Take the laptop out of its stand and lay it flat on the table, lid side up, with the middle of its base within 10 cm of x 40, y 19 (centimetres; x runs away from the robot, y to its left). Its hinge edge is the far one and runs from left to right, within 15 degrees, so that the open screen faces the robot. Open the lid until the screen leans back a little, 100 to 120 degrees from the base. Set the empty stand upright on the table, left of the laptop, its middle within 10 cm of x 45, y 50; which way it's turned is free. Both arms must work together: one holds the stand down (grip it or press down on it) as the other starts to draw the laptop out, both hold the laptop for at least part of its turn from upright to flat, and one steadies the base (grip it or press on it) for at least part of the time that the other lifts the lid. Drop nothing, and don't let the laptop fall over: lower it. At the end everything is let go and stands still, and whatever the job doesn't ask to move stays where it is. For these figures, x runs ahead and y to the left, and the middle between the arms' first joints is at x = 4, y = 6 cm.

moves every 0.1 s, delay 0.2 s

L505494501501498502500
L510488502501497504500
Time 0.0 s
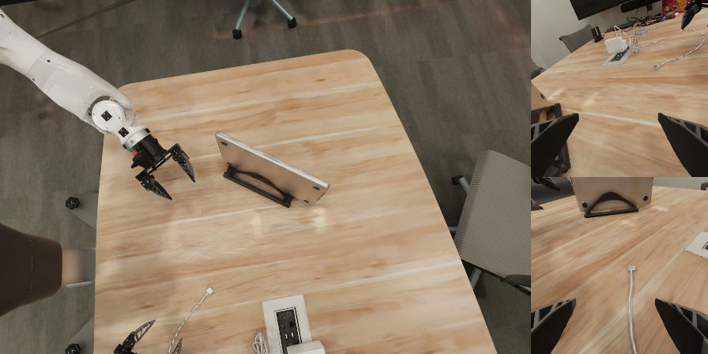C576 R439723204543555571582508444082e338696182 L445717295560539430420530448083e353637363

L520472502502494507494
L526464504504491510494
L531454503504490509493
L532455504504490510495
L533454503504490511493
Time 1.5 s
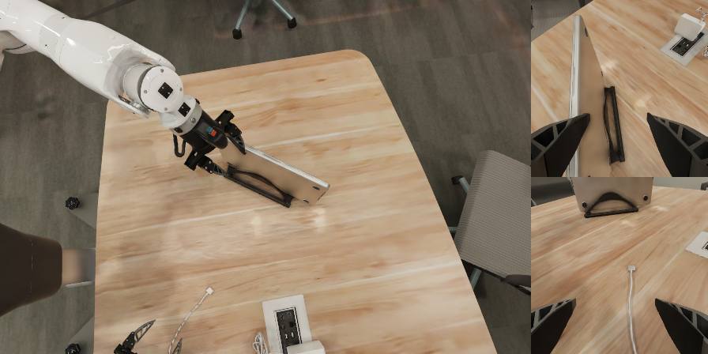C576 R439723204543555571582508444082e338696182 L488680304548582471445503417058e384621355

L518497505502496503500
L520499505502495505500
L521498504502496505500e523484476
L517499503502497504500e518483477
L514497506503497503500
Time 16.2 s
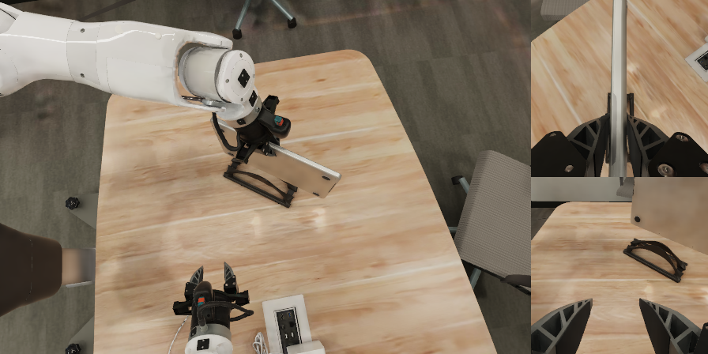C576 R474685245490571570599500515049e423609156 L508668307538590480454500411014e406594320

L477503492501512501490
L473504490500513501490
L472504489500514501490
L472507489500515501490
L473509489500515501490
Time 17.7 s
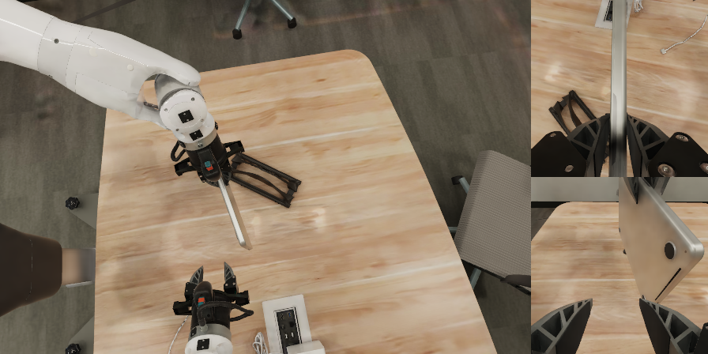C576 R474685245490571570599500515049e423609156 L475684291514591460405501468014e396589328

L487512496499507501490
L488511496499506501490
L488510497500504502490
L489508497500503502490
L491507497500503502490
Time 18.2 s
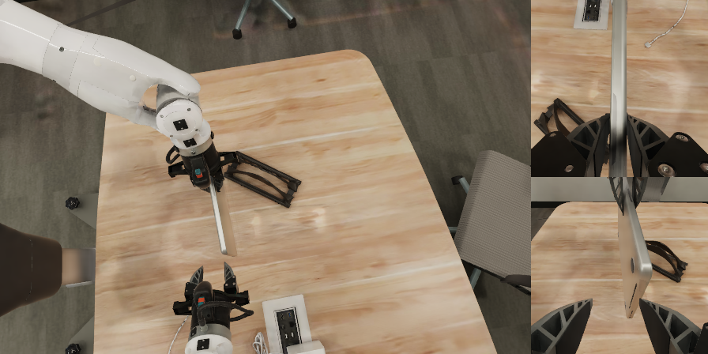C576 R474685245490571570599500515049e423609156 L471687289510591459402501479014e397590328

L491507497500503501490
L492508498500503501490
L491507497500503501490
L492507498
L493506498
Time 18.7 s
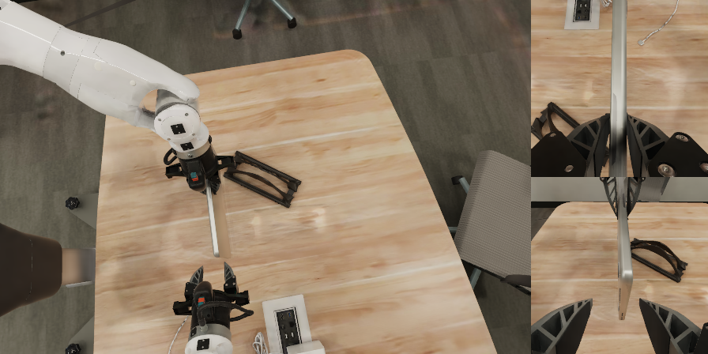C576 R474685245490571570599500515049e423609156 L469689288508591458401501485014e397590328

L495504499
L495503500
L495503500
L495503500
L496503499
L496503499
L497503500
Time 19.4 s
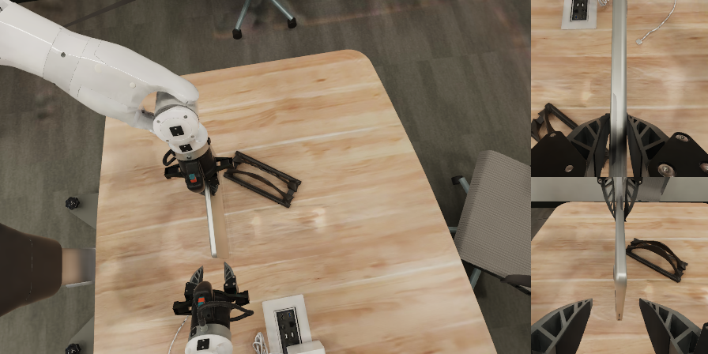C576 R474685245490571570599500515049e423609156 L468690287507591458401501485014e397590328

L497503500
R500505503 L497508500
R500510506 L497513500
R499511508500500500492 L496515500
R499511508501500500492 L496513499
R499511509501500500495 L496512499
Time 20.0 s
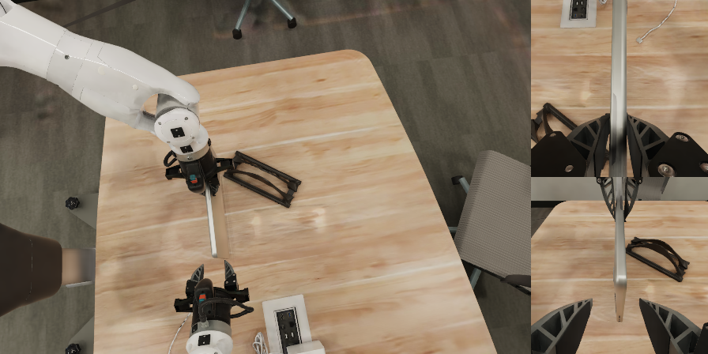C576 R474688246490571569599500514046e424610157 L468693288507591459401501485014e398591328

R500511508 L497511499
R500510508500500499494 L496509499
R500510508500500499494 L496507500
R498511509 L497506500
R499511508 L496506500
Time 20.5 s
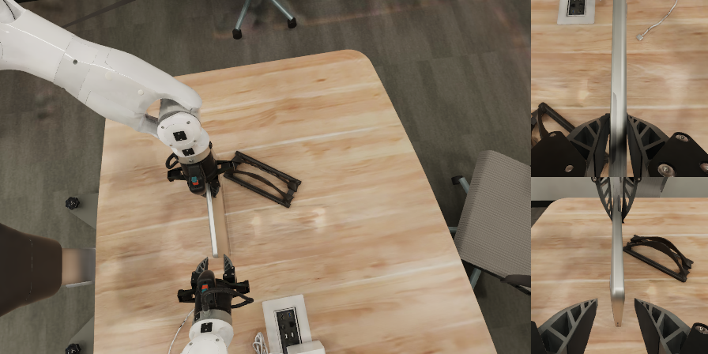C576 R473694250490571570599500514036e426612160 L468696287507591458401501485014e399593329

R500510508 L496506500500500502514
R500510508 L495507501500500502512
R500509507500499500494 L492508504499500502509
R500508506500499500494 L488512508
R500504505 L487513513499500503500
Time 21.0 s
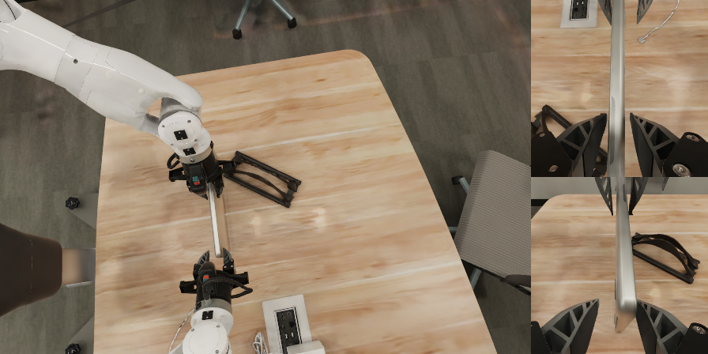C576 R473700253490571570599500514033e429615163 L470694287509589456401502485024e399593329

R500502503 L487512515498500503500
R501500502501500499470 L488512517498500503500
R500499502501500499470 L489512517498500502500
R499499501500500500484 L489513517497499503500
R499499501500499500487 L488513517497499503500
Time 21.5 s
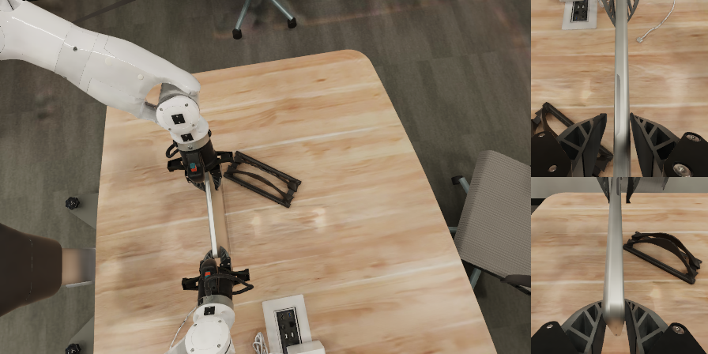C576 R473702254490571570599500514014e429616164 L468695293509587452401503486024e396595334

R499499501500499500487 L489512518498500503500
R499499501500499500487 L488512516498500503500
R498499501 L489513515498499503500
R498499501 L488513515497499503500
R498499501 L489512516497500503500
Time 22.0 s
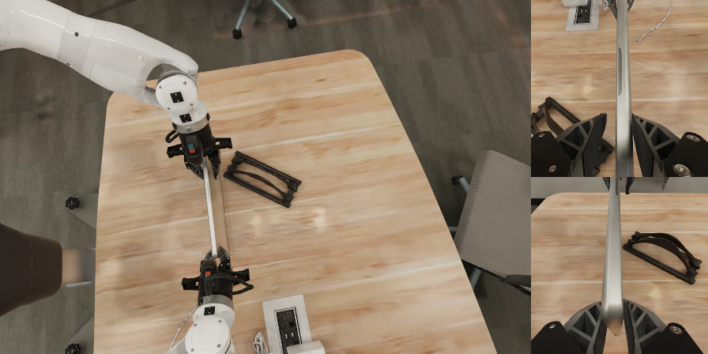C576 R473702254490571570599500514014e429616164 L467695300510584446401503486024e394598339

R498499501 L488513517498500503500
R498499501 L489513517498499503500
R498499501 L489512515497499503500
L489512515497500503500
L488513515497500503500
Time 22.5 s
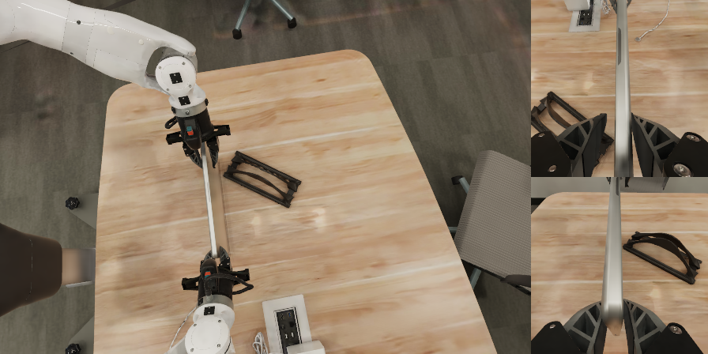C576 R473702254490571570599500514014e429616164 L466695307511580441401503486024e392601343

L489513515497499503500
L489513514498499504500
L489514513498500503500
L489515513497500503500e498515509
L489518513497499503500
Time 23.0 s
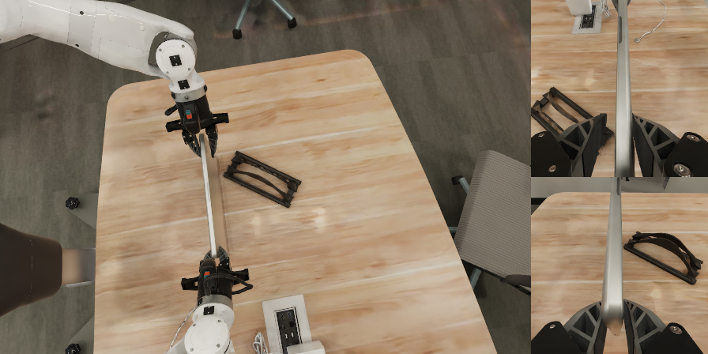C576 R473702254490571570599500515014e429616164 L465696314512576436401503486024e390606346

L490519511497499503500
L489519511497500503500
L490518510497500503500
L491517508497500503500
L491516506498500503500
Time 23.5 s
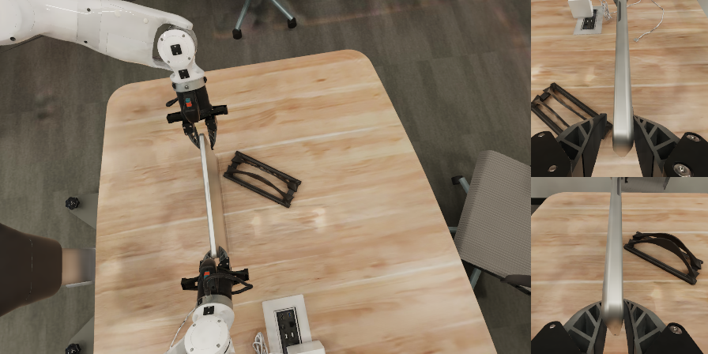C576 R473702254490571570599500515014e429616164 L464700320512572432401503486024e390611349

L491514504499500504475
L491512501499500504475
L493511500500499502486
R500500500 L493510500501499502486
R494500500501500495490 L487510499501499498486
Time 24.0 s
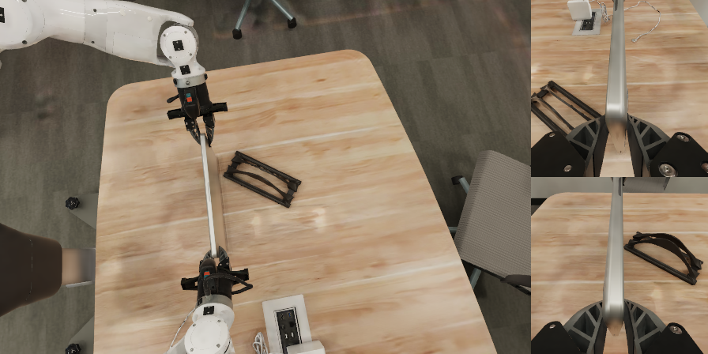C576 R473702255490571570599500515014e429615163 L463701322511570429401502487014e389614351

R488499499502500491490 L482509498502499495490
R485499498502500491490 L479508497501499494490
R490499498501500495490 L484508497
R490500498501500495490 L484509497500499497490
R489501497501500492490 L483509496501499494490
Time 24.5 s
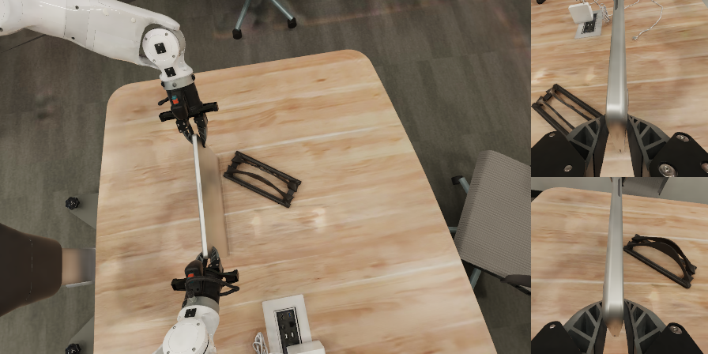C576 R468701254498570571598489514014e426614158 L458702322519570431402513486014e381611354

R486501497501500491490 L481509496501499494490
R487502497501500492490 L482509496501499494490
R487502498501500492490 L482509496501499494490
R487503497501500491490 L482509496501499493490
R487504497502500491490 L482509495501499493490
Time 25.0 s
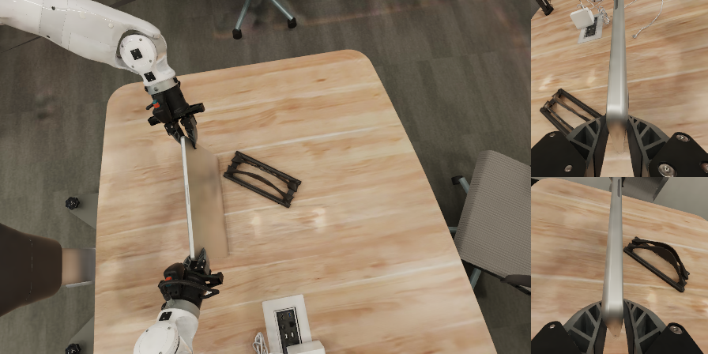C576 R462702253508568573595473514014e421613152 L452703321530568433405528487014e369612358

R488503497502500492490 L483509495500499494490
R488503497501501492490 L484509496500499494490e471517507
R489504497501501491490 L484509495500499493490e473515505
R489506497501500491490 L485509494500499493490
R489507497501500491490 L485510495501499492490
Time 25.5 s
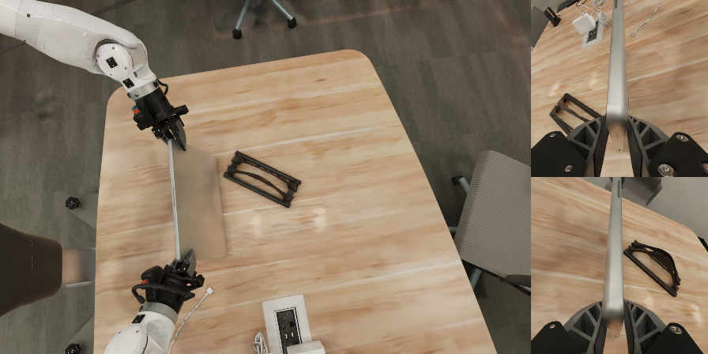C576 R455704253519564574590458513014e418615147 L445705320540564434411543488014e356616361

R488508496501501491490 L484510495501500492490
R488507497501501492490 L485509495501500494490
R489508497501500492490 L485509494501500494490
R489509497502500491490 L485510494501500492490
R489509497502500491490 L485510494500500492490
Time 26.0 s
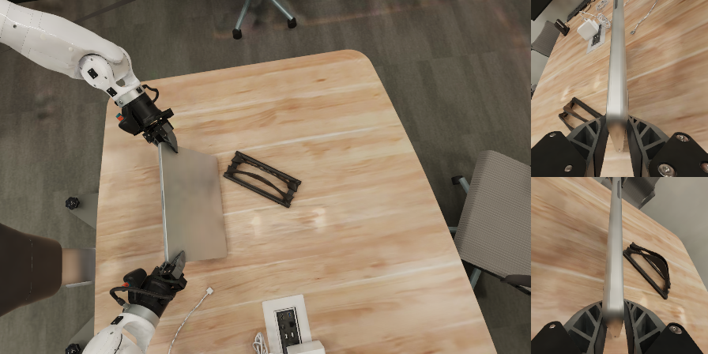C576 R450707252529558576582443512014e417618145 L440708319550558436419557489014e350615361

R490508497501501492490 L486510495500499493490
R491509497501501492490 L487510494500499493490
R491510497501501491490 L487510494500499493490
R491510497500500490509 L487511494501500493509
R491510497500499490500 L488511494502501492500
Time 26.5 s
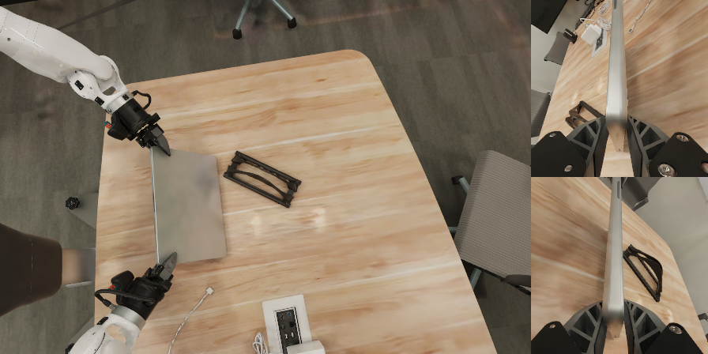C576 R444711251538551577572431510014e418624145 L434712318559551437429570491014e348616361

R492511497498497488514 L488511494504503490514
R493512497496496487506 L487512493505504490506
R494512496495495487506 L487513493507505491506
R494511497495495486500 L488513493508505491500
R494512497495495488508 L488514493507505492507
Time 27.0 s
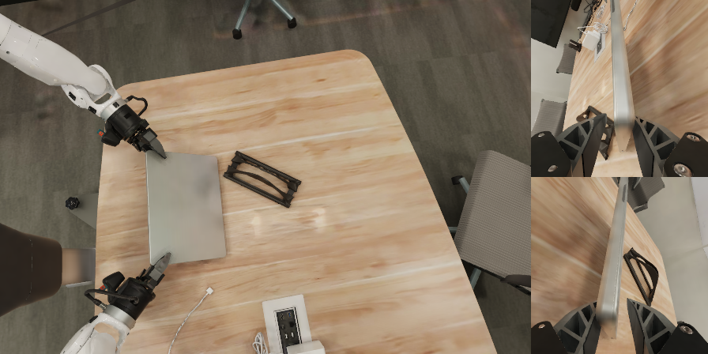C576 R439716251543546578554418518024e422629149 L430716318564546438444583503024e347620362

R494513498494495490506 L488515493507505493505
R496512498494495491508 L489514493507505495508
R495512498494495492506 L489514492506505496505
R496513498494496493512 L489514492506505497511
R496513499494496495509 L489515492506505499509
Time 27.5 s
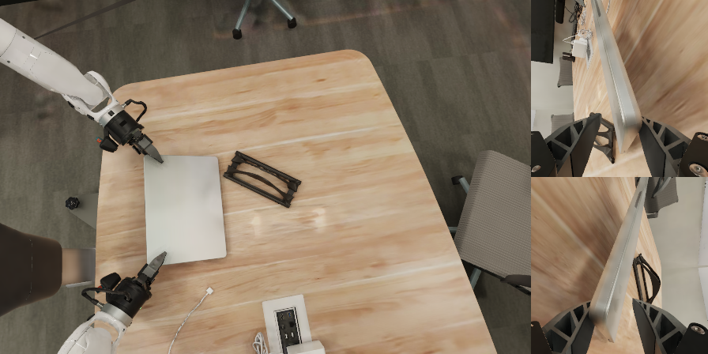C576 R435723251543547577537413532038e426632155 L427723317564547439457588521038e347624363

R496514499493496496500 L490515492506505500500
R497512499494496496500 L491513492506504500500
R497512499495496497506 L492513493505503501506
R498512499495496498506 L491514491504504502506
R498513499494497499500 L491515491504504502500
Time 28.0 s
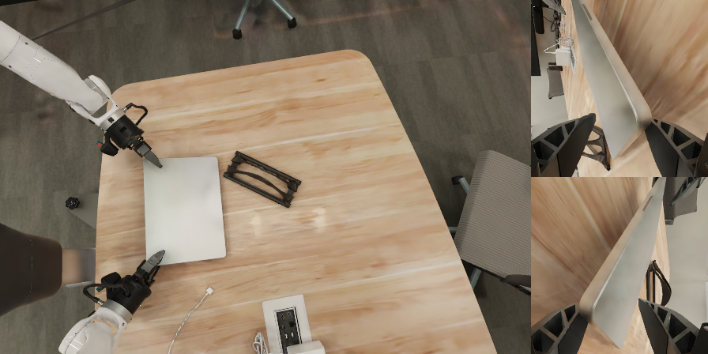C576 R432730251539554575530416545050e430633161 L424730316560554441459584535050e346627363

R498512499495497499500 L491513492504503502500
R498509498496498499500 L492511493503502502500
R498508498497499500500 L492510493502502502500
R499505497497500501500 L491506494501501503500
R499502496497501501500 L491503495501499504500
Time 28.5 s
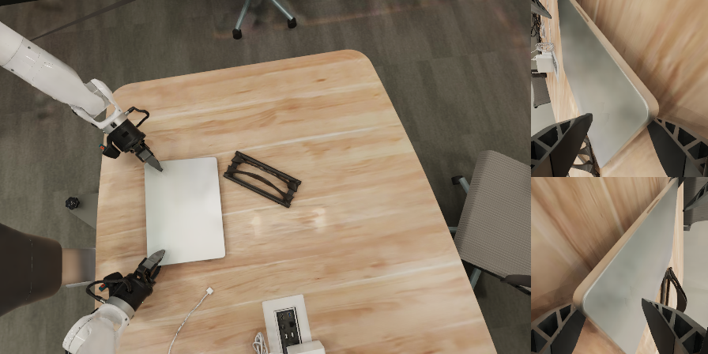C576 R431736250536561571529421554054e432633165 L422736316556561443458579544054e346629363

R499498496498502501505 L491500495501499504504
R499497495497502501505 L490499495501499504500
R500497495496502502500 L490499497501498504500
R501497496496503503500 L489501498500498505500
R503499497493504504507 L489503502500497505500
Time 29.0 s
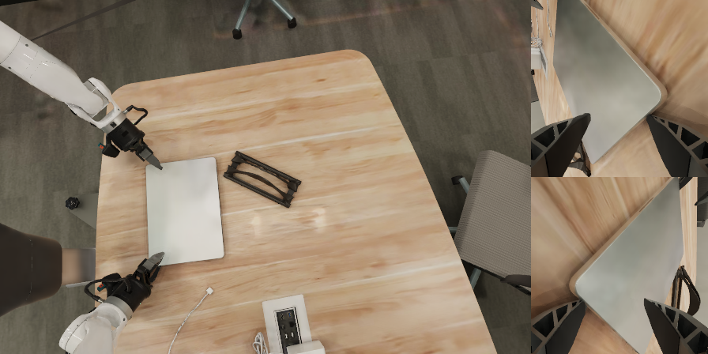C576 R429737247535568565534426558059e432631166 L421736318554566448452575546058e346626363

R504499499491505505507 L491502504499495505500
R505499501491505505509 L492500504497493506500
R505500501491506506506 L492498503496491507500
R506500502491506506509 L492497500496490507500e508484498
R507499502492505504506 L493496498496490507500
